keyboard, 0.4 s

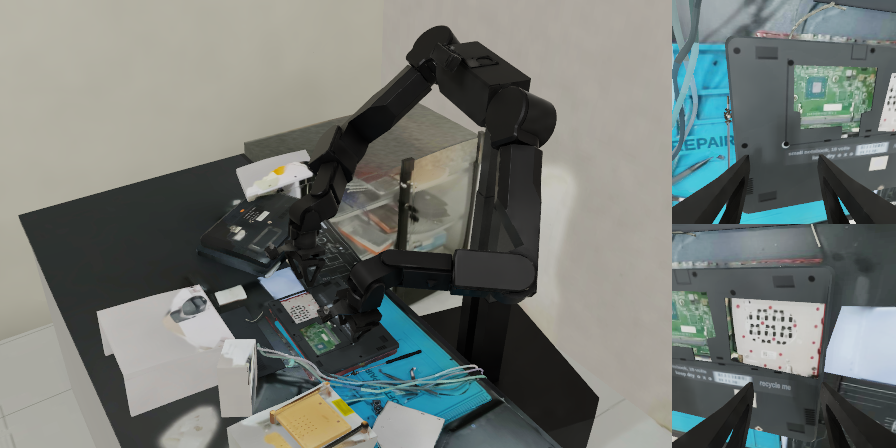R -78 1168 1464, -1 97 -25, -49 21 84, 52. L 32 1163 1269, -22 97 10, -50 -20 85, 52. Camera 1259, 0 56 83, 100 0 0

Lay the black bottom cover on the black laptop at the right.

R> a2 f4 w7 k5 e1 l3 x12 L> d8 f7 s10 i6 e1 j4 x13
